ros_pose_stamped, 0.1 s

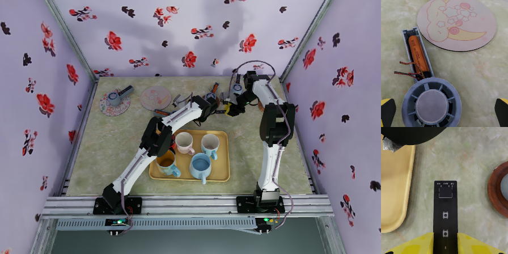R 429 -190 102, -2 58 -81, 100 2 -1, 20. L 445 52 72, 53 60 -60, 78 -63 5, 92. Camera -168 2 960, 51 -1 -86, -1 -100 1
right_pose: {position: {x: 0.4292, y: -0.1898, z: 0.1016}, orientation: {x: -0.666, y: -0.679, z: -0.212, w: 0.222}}
right_gripper: {position: 0.0195}
left_pose: {position: {x: 0.4446, y: 0.0522, z: 0.0715}, orientation: {x: -0.801, y: -0.397, z: -0.414, w: 0.171}}
left_gripper: {position: 0.0919}

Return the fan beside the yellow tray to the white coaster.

right_pose: {position: {x: 0.4291, y: -0.1898, z: 0.1015}, orientation: {x: -0.666, y: -0.679, z: -0.212, w: 0.222}}
right_gripper: {position: 0.0000}
left_pose: {position: {x: 0.4383, y: 0.0642, z: 0.0673}, orientation: {x: -0.794, y: -0.375, z: -0.430, w: 0.212}}
left_gripper: {position: 0.0930}
